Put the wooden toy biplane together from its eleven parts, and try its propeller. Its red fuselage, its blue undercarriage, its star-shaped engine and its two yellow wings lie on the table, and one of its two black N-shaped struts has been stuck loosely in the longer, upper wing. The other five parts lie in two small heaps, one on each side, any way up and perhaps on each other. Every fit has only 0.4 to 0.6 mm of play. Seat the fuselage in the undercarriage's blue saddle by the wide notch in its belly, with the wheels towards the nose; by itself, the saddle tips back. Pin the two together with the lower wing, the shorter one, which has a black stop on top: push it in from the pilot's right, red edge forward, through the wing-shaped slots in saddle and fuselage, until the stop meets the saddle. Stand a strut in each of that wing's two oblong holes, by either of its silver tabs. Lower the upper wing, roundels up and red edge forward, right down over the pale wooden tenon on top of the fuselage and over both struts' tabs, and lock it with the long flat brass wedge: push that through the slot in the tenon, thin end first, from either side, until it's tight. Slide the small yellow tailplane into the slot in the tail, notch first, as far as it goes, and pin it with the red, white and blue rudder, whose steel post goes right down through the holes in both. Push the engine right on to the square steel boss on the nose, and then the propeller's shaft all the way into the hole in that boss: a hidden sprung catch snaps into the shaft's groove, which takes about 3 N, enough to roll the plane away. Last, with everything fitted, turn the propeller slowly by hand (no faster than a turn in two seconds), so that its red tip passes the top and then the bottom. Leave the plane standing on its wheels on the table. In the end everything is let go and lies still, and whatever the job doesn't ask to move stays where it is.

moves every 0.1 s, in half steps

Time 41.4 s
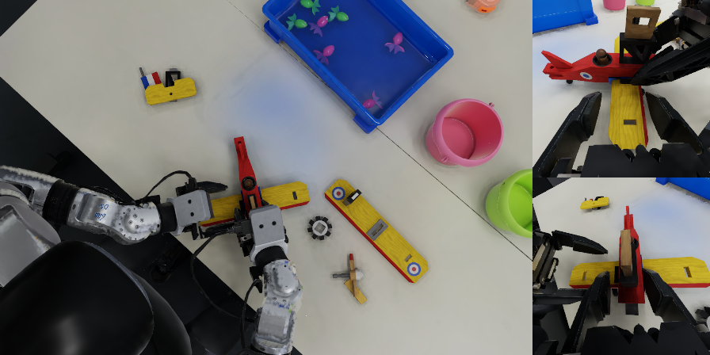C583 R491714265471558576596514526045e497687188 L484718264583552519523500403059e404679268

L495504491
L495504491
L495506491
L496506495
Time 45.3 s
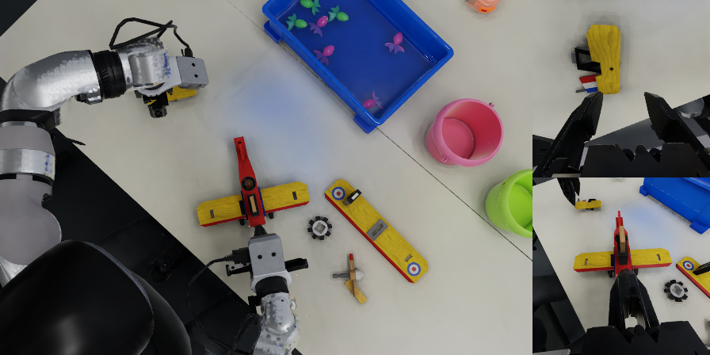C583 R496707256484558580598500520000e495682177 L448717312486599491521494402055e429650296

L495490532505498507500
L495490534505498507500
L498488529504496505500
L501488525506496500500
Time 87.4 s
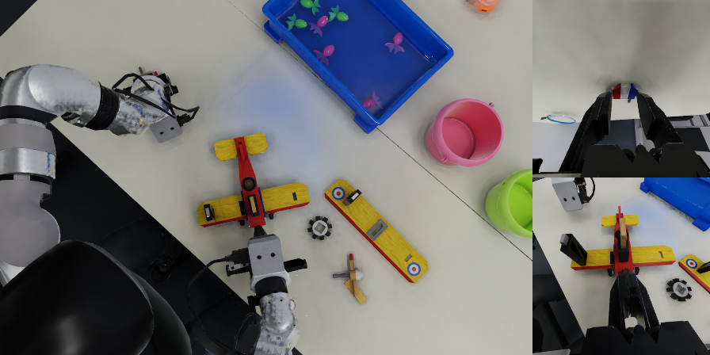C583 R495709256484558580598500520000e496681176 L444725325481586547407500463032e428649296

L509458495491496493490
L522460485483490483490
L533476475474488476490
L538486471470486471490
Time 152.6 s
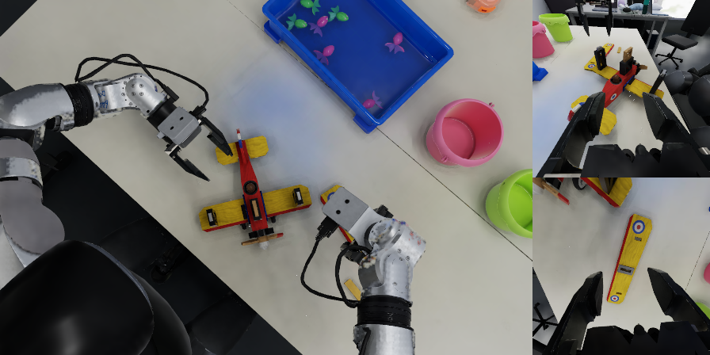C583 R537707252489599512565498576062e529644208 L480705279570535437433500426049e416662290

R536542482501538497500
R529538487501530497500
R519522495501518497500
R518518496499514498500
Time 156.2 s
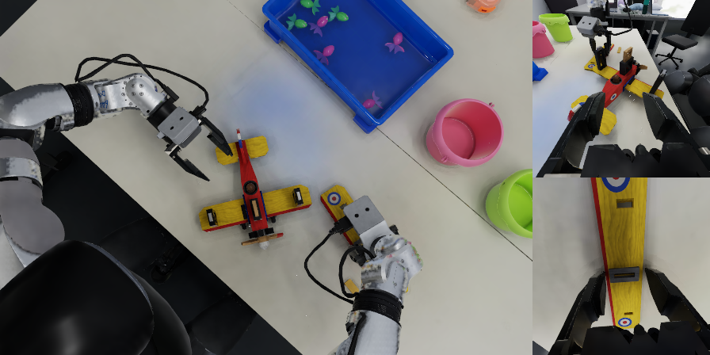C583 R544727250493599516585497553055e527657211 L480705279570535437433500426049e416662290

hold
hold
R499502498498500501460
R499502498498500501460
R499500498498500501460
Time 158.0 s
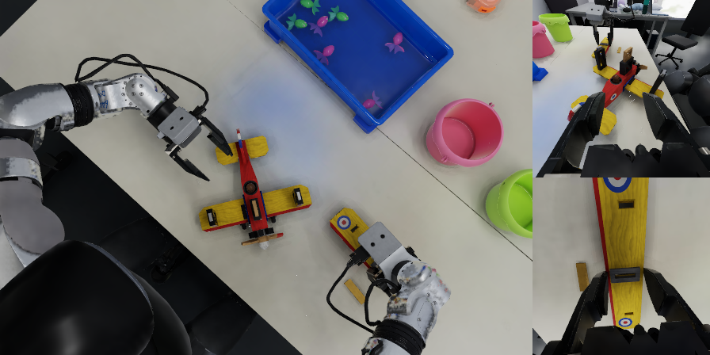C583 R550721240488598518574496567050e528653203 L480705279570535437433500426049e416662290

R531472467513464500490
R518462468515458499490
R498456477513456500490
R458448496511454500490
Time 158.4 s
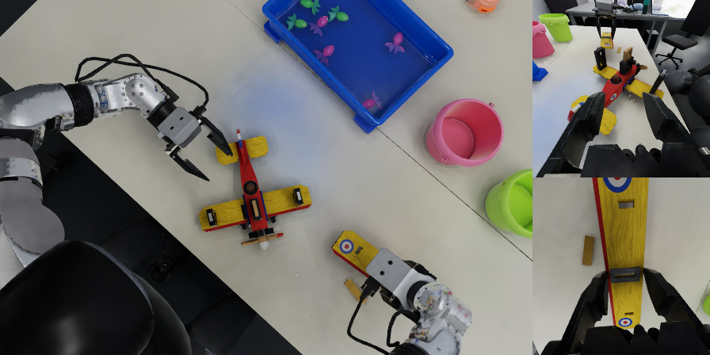C583 R552716233484597521557492582050e528651200 L480705279570535437433500426049e416662290

R429442511507452502490
R417444524506458500490
R416454531504464500490
R421458529502470499490
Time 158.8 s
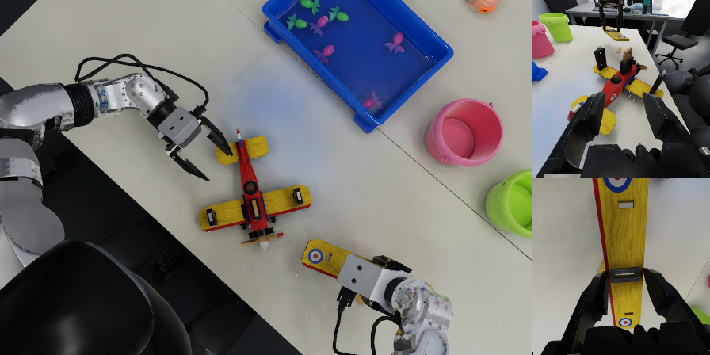C583 R540707236480596519537490592050e528643193 L480705279570535437433500426049e416662290

R448472521502480499490
R449474523502480499490
R444470527501478497490
R430462535501472497490
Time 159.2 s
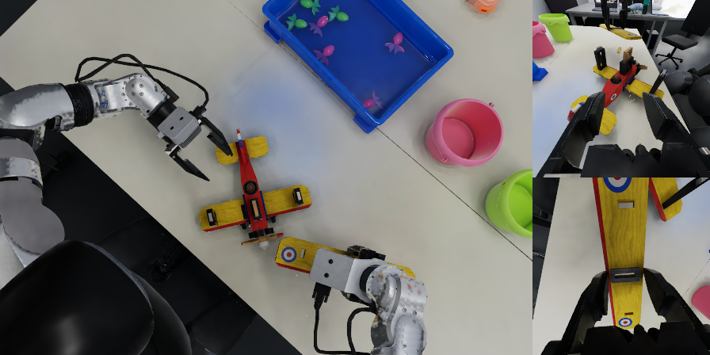C583 R530702239478596515525491596050e528641193 L480705279570535437433500426049e416662290

R454472526501482497490
R454476530501482497490
R444476538501478497490e505512526
R430470547500472496490e508514538
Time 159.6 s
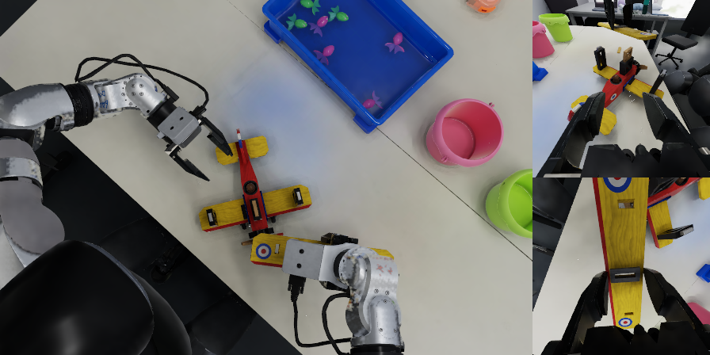C583 R520699244476597510513493599050e529641196 L480705279570535437433500426049e416662290

R457476533502482495490
R460478536502482493490
R452482543500480494490
R435480554500474494490
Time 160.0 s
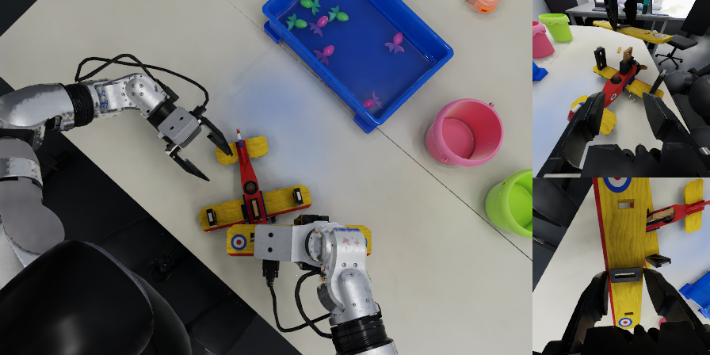C583 R511697250478597506500493600050e529643204 L480705279570535437433500426049e416662290

R459486532500484496490
R464488530499484496490
R463488533498484494490
R459486539500482494490
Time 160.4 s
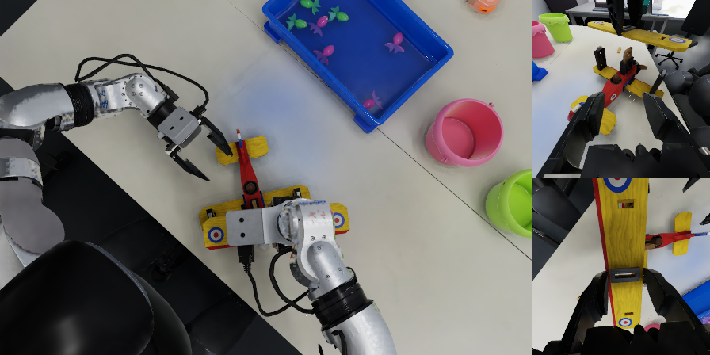C583 R502695255479598502488496599050e528644214 L480705279570535437433500426049e416662290

R471488530500488494490
R474490527500490496490
R484490521501492497490
R489496517504494499490e492484520
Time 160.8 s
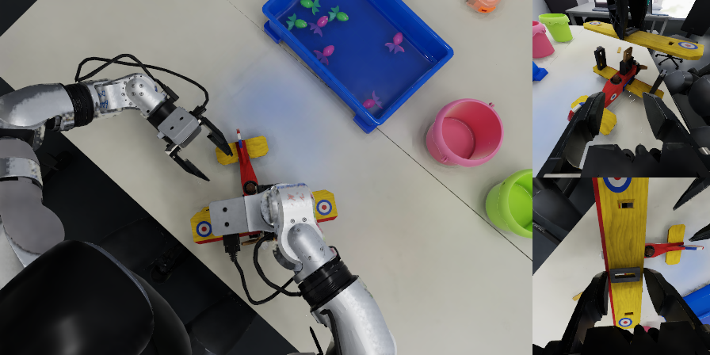C583 R498695259482598499483498599050e527644220 L480705279570535437433500426049e416662290

R489500517504494499490e494484517
R484504514502494499490
R483506513501494502490
R486502514502494499490
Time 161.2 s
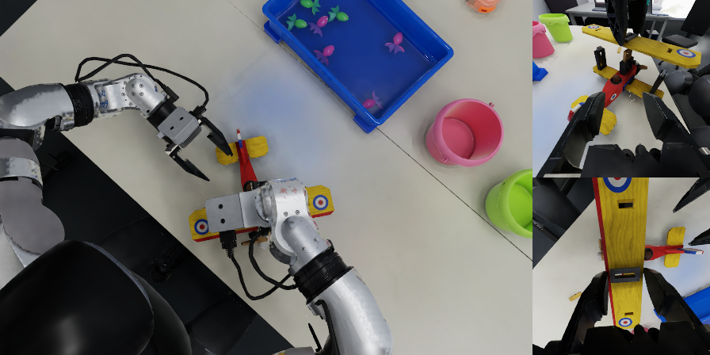C583 R497697260482598498481498598050e526643223 L480705279570535437433500426049e416662290

R487500516502494499490
R488498515502494499490
R494494513
R495492510
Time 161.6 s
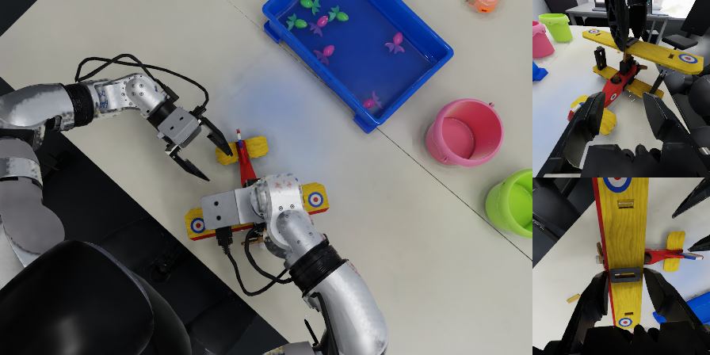C583 R495698261482598497479500598050e525643224 L480705279570535437433500426049e416662290

R497492510506496500490
R497492510506496500490
R497490510
R499492509
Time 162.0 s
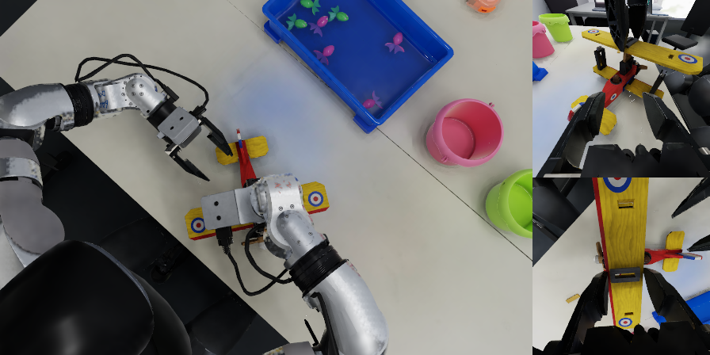C583 R495698261482598497479499598050e525643224 L480705279570535437433500426049e416662290

R499492509
R498494507
R497496503
R498498501
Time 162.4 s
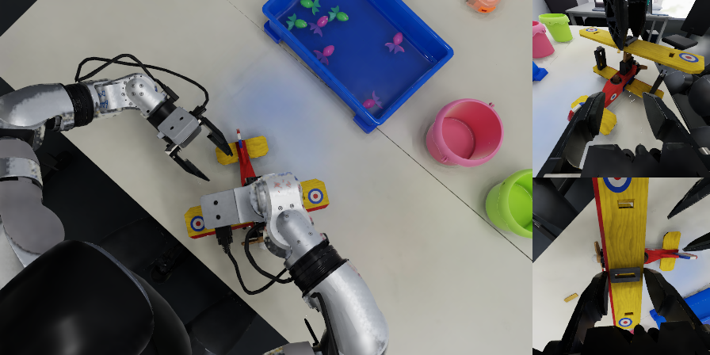C583 R495697262482598499478497598050e525643224 L480705279570535437433500426049e416662290

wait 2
R498502501
R496506500501500497490
R496508500
R497510499
R499508498
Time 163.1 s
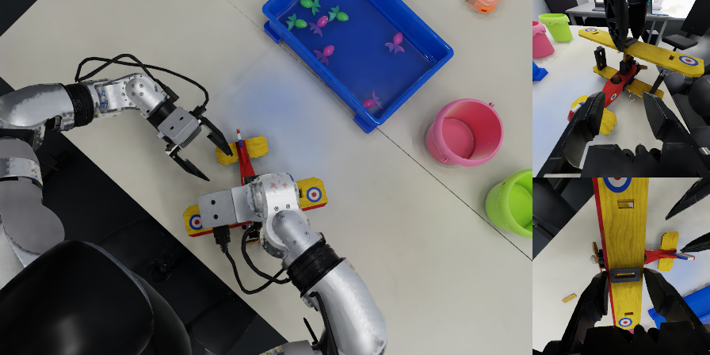C583 R495698262483599500478496597050e524643225 L480705279570535437433500426049e416662290

R500506496
R500506496
R500506496
R500506496
R501504497
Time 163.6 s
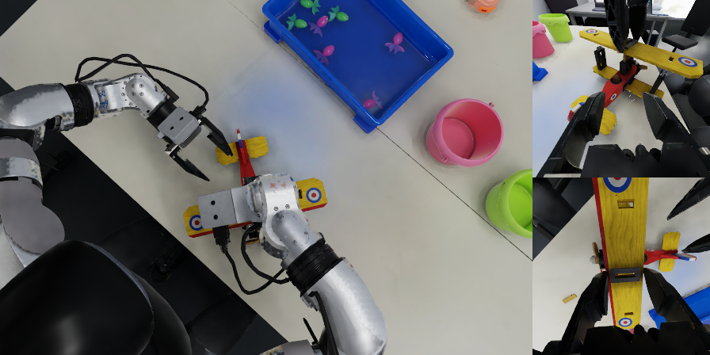C583 R495698262484599500478497598050e524643225 L480705279570535437433500426049e416662290

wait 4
R500502500
R500504500
R500508500
R500510500
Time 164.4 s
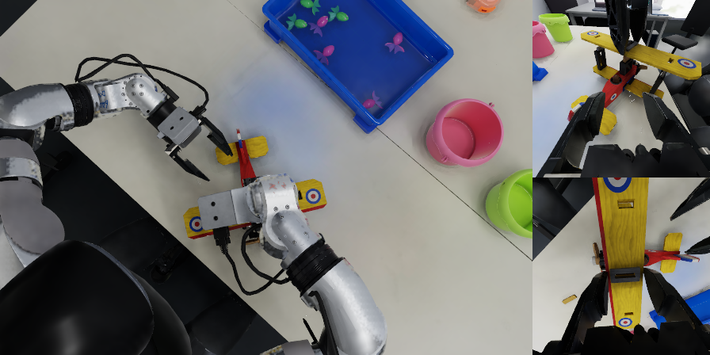C583 R495699262483599499478497597050e524644225 L480705279570535437433500426049e416662290

R500512500
R500514500
R498510501
R498506501
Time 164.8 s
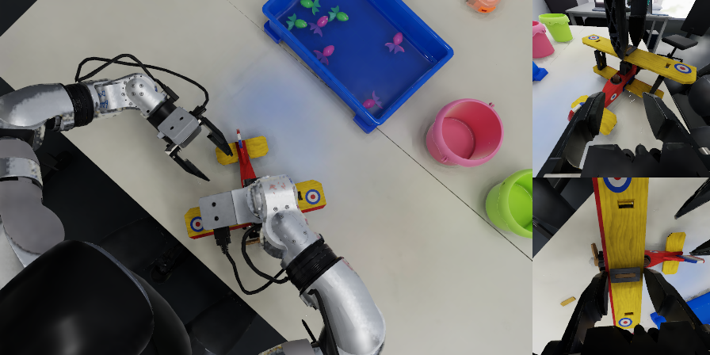C583 R495701262484599499478497597050e524645225 L480705279570535437433500426049e416662290

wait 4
R500502500
R500506500
R500508500
R500510500
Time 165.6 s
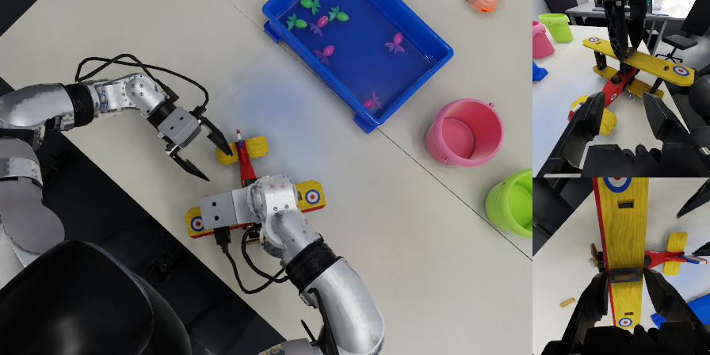C583 R495702262483599499478497598050e524646225 L480705279570535437433500426049e416662290

R500512500
R500512500
R500508500
hold
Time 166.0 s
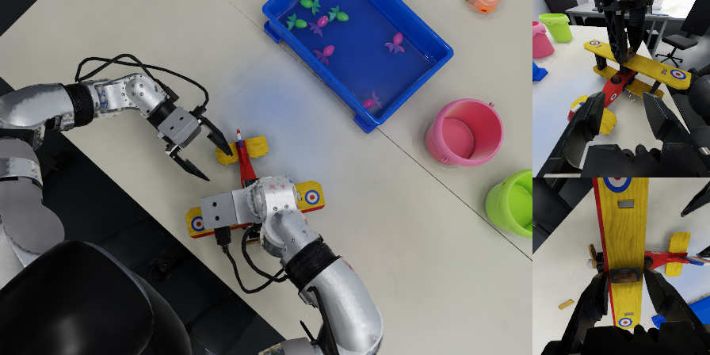C583 R495704262483599499478497598050e524647225 L480705279570535437433500426049e416662290

hold
hold
R500502500497500499518
R500502500497500499518
R499500498498500501514
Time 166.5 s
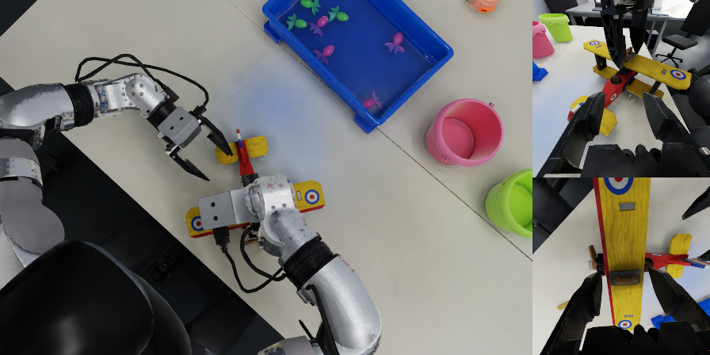C583 R494705262484599499477498597065e524647226 L480705279570535437433500426049e416662290

hold
hold
hold
hold
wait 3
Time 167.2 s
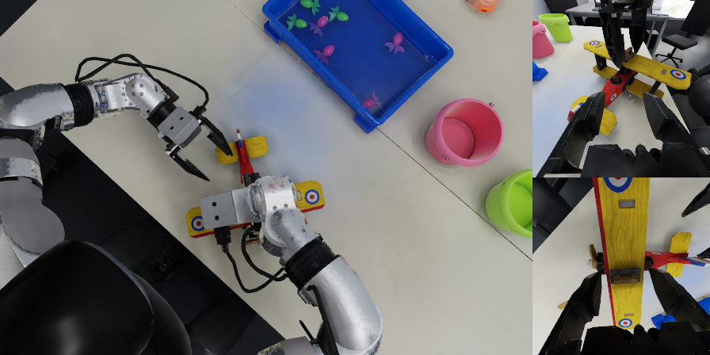C583 R495704262484599499478497597066e524646225 L480705279570535437433500426049e416662290

hold
R507474502
R511446502
R527446486499514498492
R535460468497528497492
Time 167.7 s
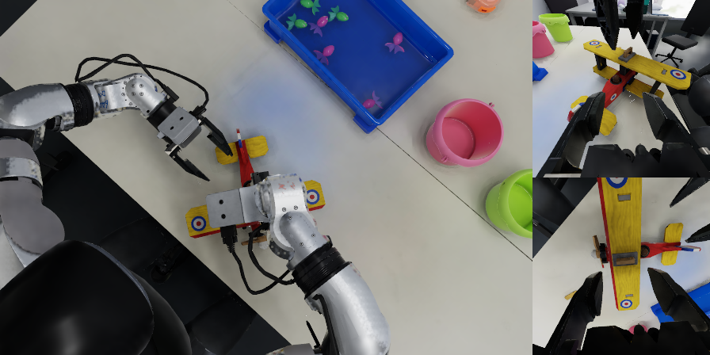C583 R499697261485599500484497599061e526642222 L480705279570535437433500426049e416662290

R545476456496538495487
R545482454498538494491
R548488452499538496489
R550490452499538496493
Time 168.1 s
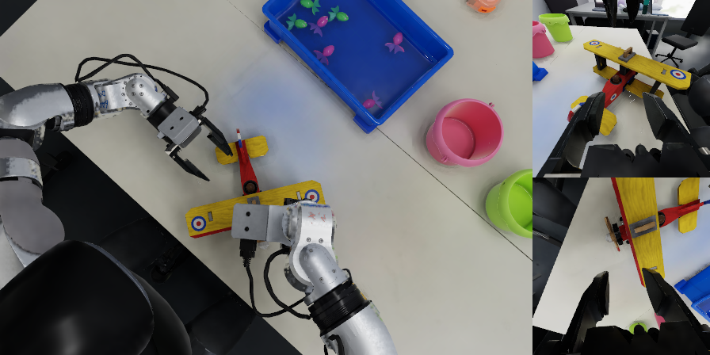C583 R509693253490599502509499600046e529639212 L480705279570535437433500426049e416662290

R553494448497540497489
R555498448496538495492
R534502464497524497500
R534504466497524499500
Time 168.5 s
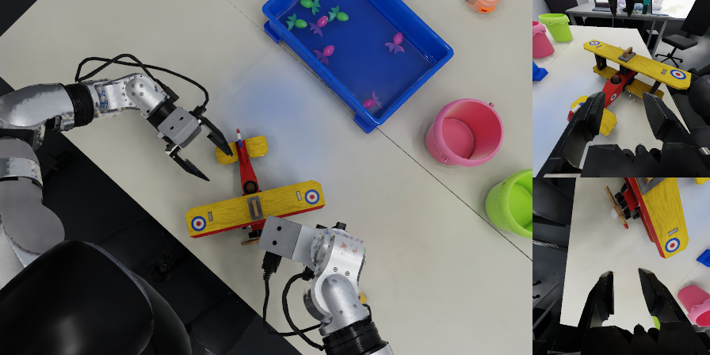C583 R518692245493600503529499596037e529636202 L480705279570535437433500426049e416662290

R544508458497530497500
R539508462497526499500
R539518466499524496494
R545530460499530496494
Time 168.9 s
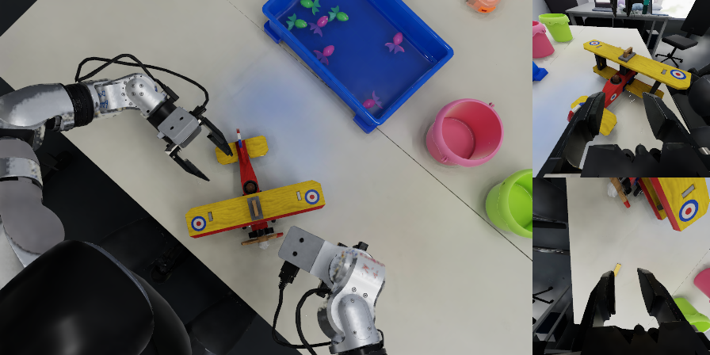C583 R525694238496600503544499590033e528636195 L480705279570535437433500426049e416662290

R538528465497526497500
R537538467497524497500
R539550466497526497500
R537552463497528497500
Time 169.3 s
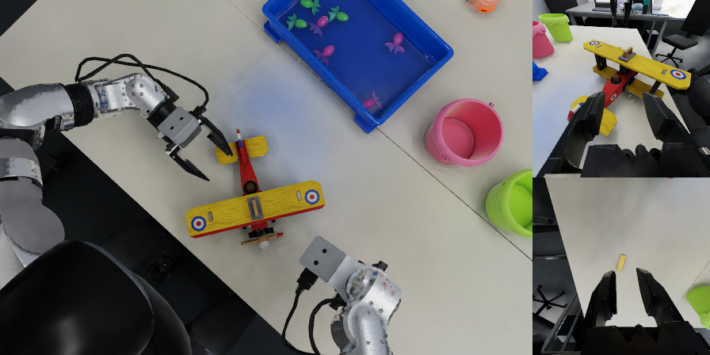C583 R532701233499600503558499581031e528638192 L480705279570535437433500426049e416662290

R537556467497528497500
R533558469497526497500
R531556469497524497500
R523544476499518498500
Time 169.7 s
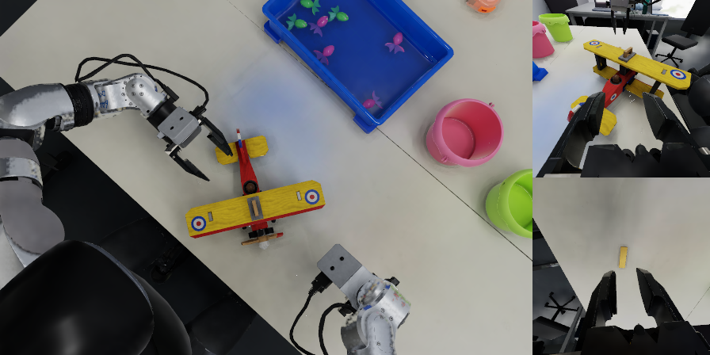C583 R538710228501600502570498572031e528641191 L480705279570535437433500426049e416662290

R518538480499516498500
R515534484497512499500
R511528483497510499500
R509524484498510501500
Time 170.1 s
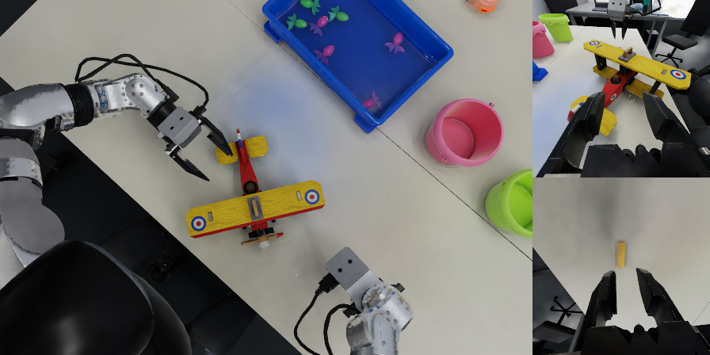C583 R541715226503600502574497567031e528643192 L480705279570535437433500426049e416662290

R507520485498508501500
R506520487496508501500
R504520488496506501500
R505520485496506501500
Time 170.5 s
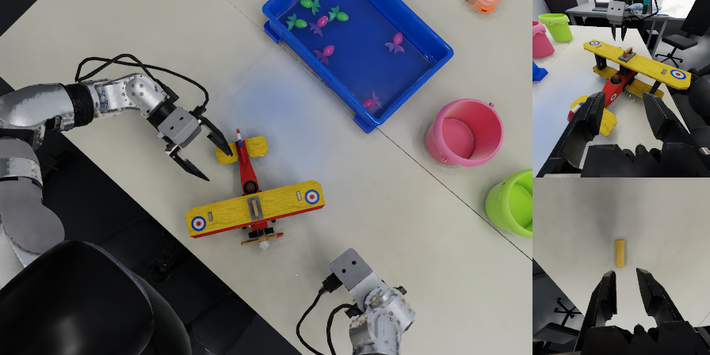C583 R542717225503600502577497564031e528644192 L480705279570535437433500426049e416662290

R505516485498506501500
R500512489
R497508491
R497506492
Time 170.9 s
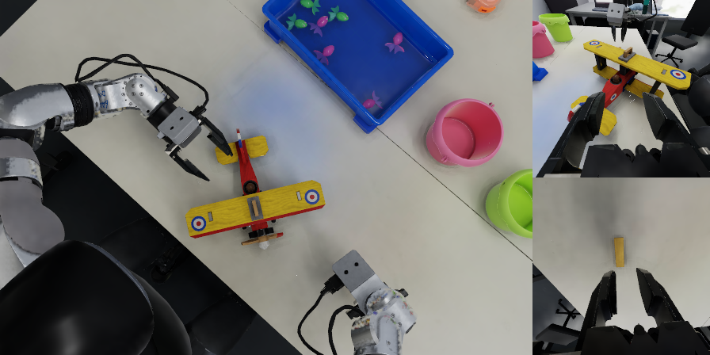C583 R543718225503600502578496563031e528645192 L480705279570535437433500426049e416662290

R497506492
R497506491
R497506492
R498504494
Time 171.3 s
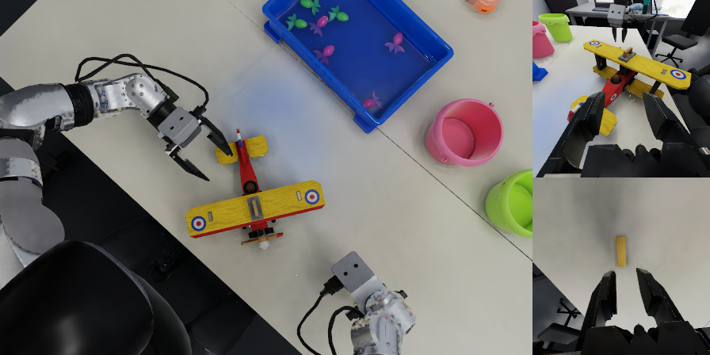C583 R543719224502600501578497562031e528645192 L480705279570535437433500426049e416662290

hold
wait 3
R500512500
R501522497
R501526497
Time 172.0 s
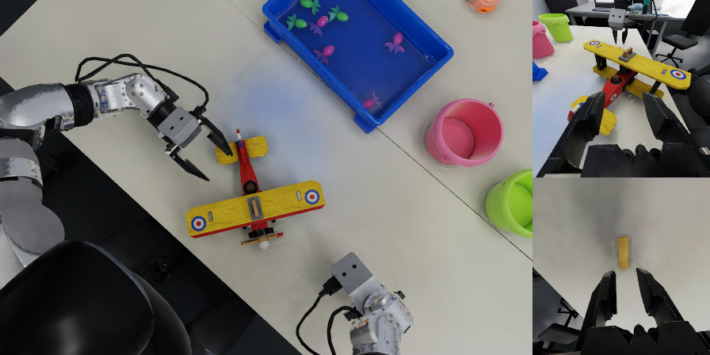C583 R542722223502600501578498562031e528646192 L480705279570535437433500426049e416662290

R504522499
R504514499
R502512499499502498500
R502512499
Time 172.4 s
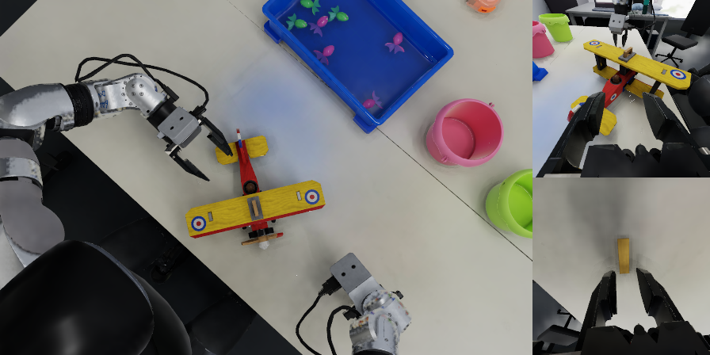C583 R542724223502600501579498562031e528648193 L480705279570535437433500426049e416662290

R502516499
R502516499
R500510500500500500487
R502504499500500500487
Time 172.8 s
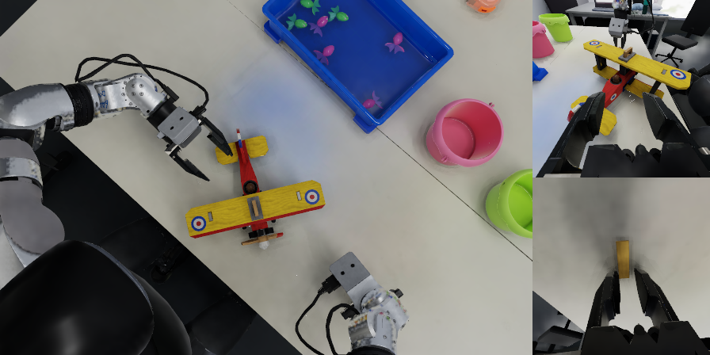C583 R543727224503600501579497561023e528650194 L480705279570535437433500426049e416662290

R499502498500500500493
R499502498
hold
hold
R499502498498500501481
